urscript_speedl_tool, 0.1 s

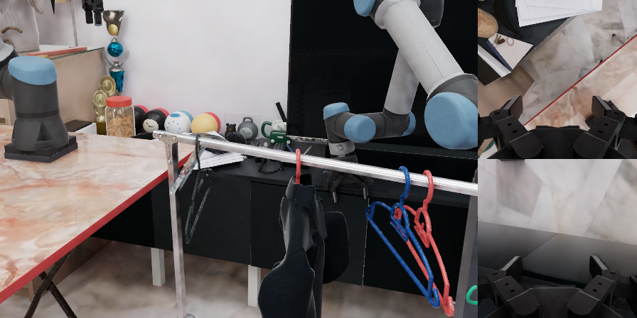R 349 676 1632, 20 98 -4, -95 21 23, 85. L -455 152 1804, 0 100 0, 51 0 -86, 85. Camera 1213, 0 32 95, 100 0 0

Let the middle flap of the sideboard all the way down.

speedl(in_tool([0.001, 0.003, 0.019, 0.00, 0.00, 0.00]), a=5) # right
rq_move(0) # right
speedl(in_tool([0.000, 0.000, 0.000, 0.00, 0.00, 0.00]), a=5) # left
rq_move(0) # left
